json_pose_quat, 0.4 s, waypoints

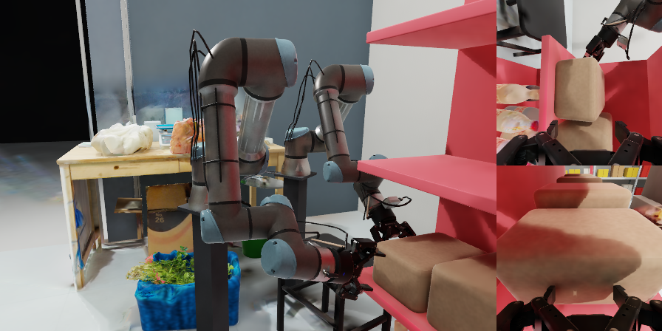R -605 41 65, -65 44 -61, 56 83 0, 87. L -596 339 135, -45 -83 -32, -18 -27 95, 87. Camera -785 1114 557, 59 -78 -21, -79 -61 0
{"right": {"position": [-0.605, 0.041, 0.065], "rotation": [0.419, -0.266, -0.858, -0.129], "gripper": 0.087}, "left": {"position": [-0.596, 0.339, 0.135], "rotation": [0.568, 0.784, -0.212, -0.133], "gripper": 0.087}}

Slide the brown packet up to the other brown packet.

{"right": {"position": [-0.608, 0.044, 0.061], "rotation": [0.433, -0.263, -0.852, -0.134], "gripper": 0.088}, "left": {"position": [-0.588, 0.351, 0.138], "rotation": [0.578, 0.773, -0.216, -0.149]}}
